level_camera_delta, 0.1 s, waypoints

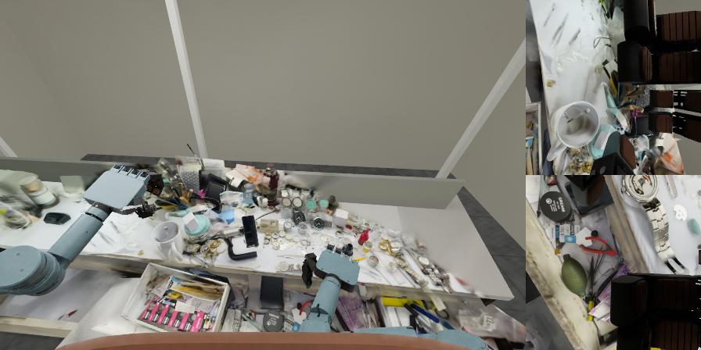R 184 694 337, -21 96 -16, -81 -26 -53, 129, tips -77 -48 122, -119 -194 101, -93 -205 98, -14 -81 61, 5 -92 52. L -328 456 452, -3 97 26, -10 -26 96, 35, tips -73 78 104, -74 121 111, -53 135 111, -12 83 62, 8 92 53. Base. Camera 704, 0 63 78, 100 1 0

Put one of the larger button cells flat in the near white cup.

R499497500500499500499t500500500i500500500m500501501r500500500l500500501 L500500500498500500501t501501499i501498499m500499500r500500500l500500500 B500500500
